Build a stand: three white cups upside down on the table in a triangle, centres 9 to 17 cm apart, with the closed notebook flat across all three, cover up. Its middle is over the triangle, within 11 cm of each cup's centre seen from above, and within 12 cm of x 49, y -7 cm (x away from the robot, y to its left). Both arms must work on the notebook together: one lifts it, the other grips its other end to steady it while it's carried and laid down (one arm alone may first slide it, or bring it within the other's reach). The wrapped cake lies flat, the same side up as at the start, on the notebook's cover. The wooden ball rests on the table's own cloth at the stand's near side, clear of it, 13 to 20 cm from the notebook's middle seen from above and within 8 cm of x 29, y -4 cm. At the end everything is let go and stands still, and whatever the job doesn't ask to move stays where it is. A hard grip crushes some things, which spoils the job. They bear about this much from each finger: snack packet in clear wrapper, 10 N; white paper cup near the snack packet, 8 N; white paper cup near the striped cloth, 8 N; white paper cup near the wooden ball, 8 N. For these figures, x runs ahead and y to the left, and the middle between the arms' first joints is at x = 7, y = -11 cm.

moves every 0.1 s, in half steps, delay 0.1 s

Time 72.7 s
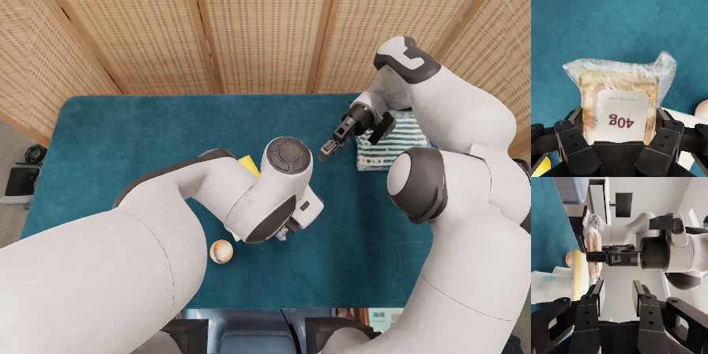C568 R536667332431499427500400500030e574605285 L503683300498600500430499429069e446550226

L377502579500542497500
L411520555501532496500
L443538535501522496500
L478546516501514496500
L500548507501508496500
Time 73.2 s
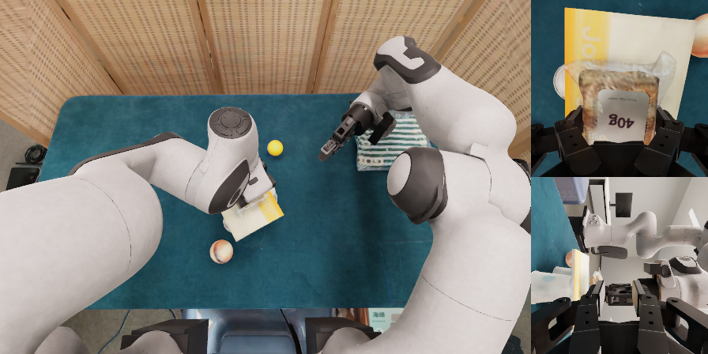C568 R536667332431499427500400500030e574605285 L482684312498600500418498443069e442550229

L507536500501506496516
L507524497501504496516
L508514499502504494512
L507508500502504494500
L507508500502504494500
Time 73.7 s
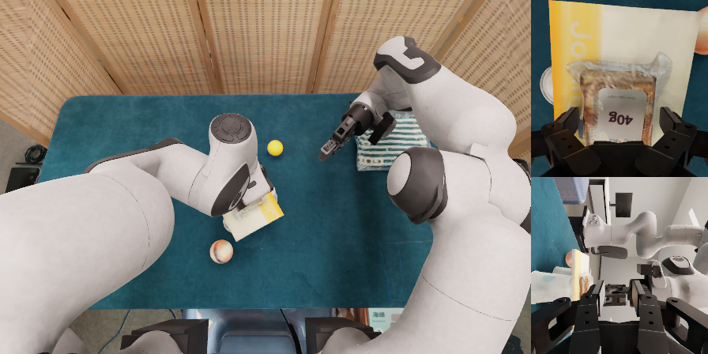C568 R536667332431499427500400500030e574605285 L482689312497600499417497444085e445551231

L507508500502504494500
L507508500502504494500
L507508500502504494500
L504508501502502494500
L502506501
L499504502
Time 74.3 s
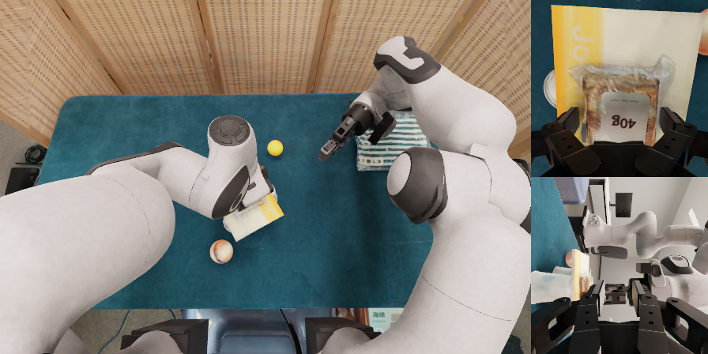C568 R536667332431499427500400500030e574605285 L483689312500600500416500446085e445551231

L498502503
hold
hold
hold
hold
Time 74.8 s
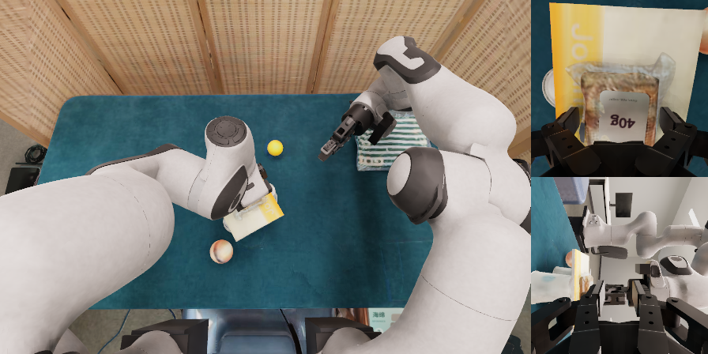C568 R536667332431499427500400500030e574605285 L482690312500600500416500446085e444551230

L502478501
L502456501
L502410501
L498368499
L494360495
L489370492
L485412489
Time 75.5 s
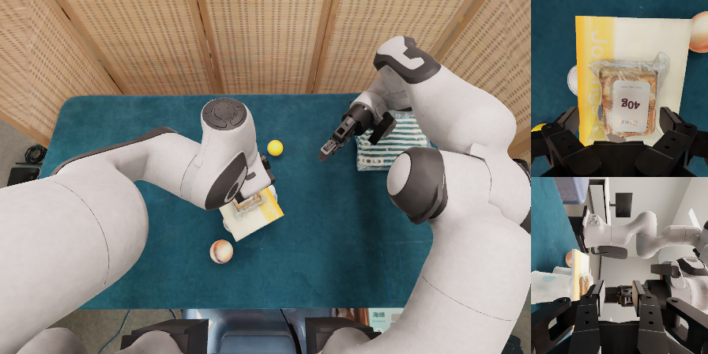C568 R536667332431499427500400500030e574605285 L485673314502600501415503447085e438549225

L485450487496496505500
L485478487497496508500
L485490489496496509500
L485492489497496508500
L487492491497496508500
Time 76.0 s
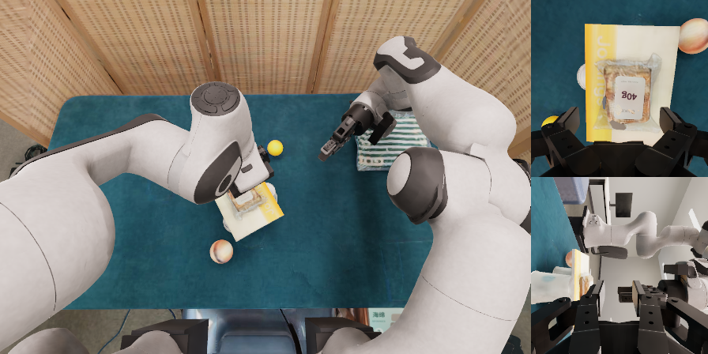C568 R536667332431499427500400500030e574605285 L484668313503600501415503447085e433547221

L489490495498498506500
L492490497
L497490498
L500494500
hold
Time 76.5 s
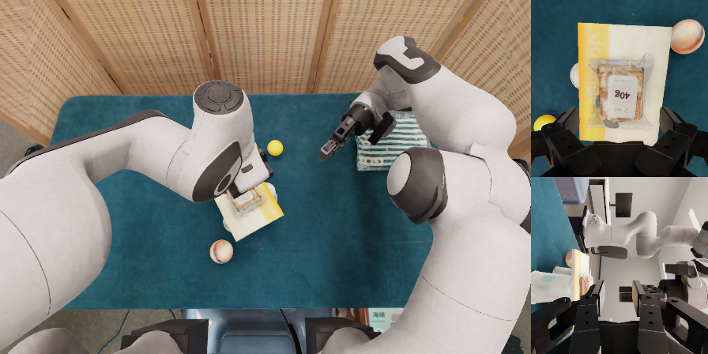C568 R536667332431499427500400500030e574605285 L482667312500600500416500446085e433547221

hold
hold
hold
hold
hold
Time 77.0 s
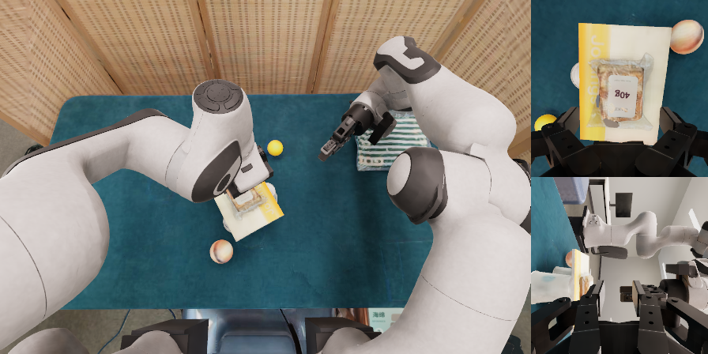C568 R536667332431499427500400500030e574605285 L482667312500600500416500446085e433547220

hold
hold
hold
hold
hold
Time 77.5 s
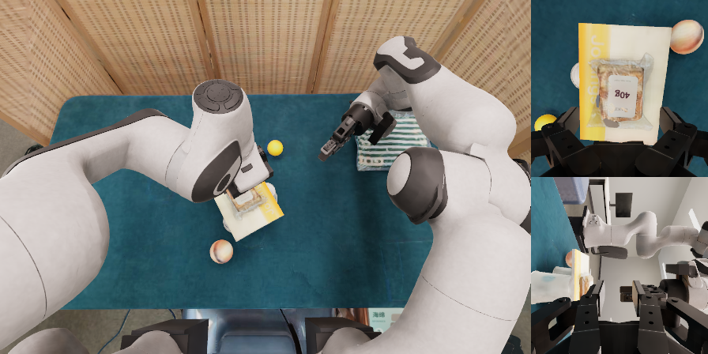C568 R536667332431499427500400500030e574605285 L482667312500600500416500446085e433547220

hold
hold
hold
hold
hold
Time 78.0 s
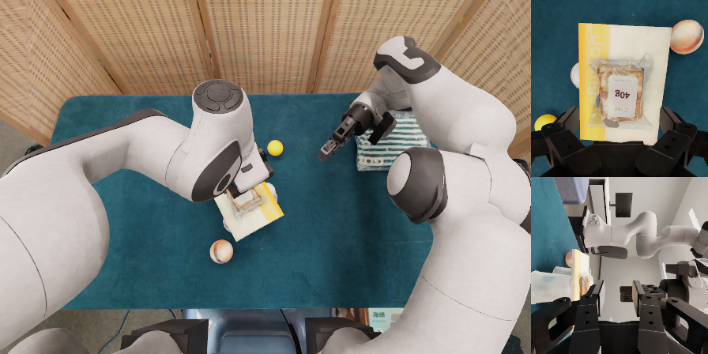C568 R536667332431499427500400500030e574605285 L482667312500600500416500446085e433547220

done
